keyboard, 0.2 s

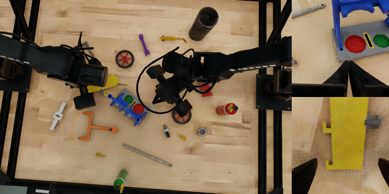R -214 722 132, -1 100 -4, 27 -3 -96, 76. L 32 706 72, -61 64 -46, -60 0 80, 0. Camera 756, 0 99 12, 100 0 0

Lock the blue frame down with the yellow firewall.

R> f6
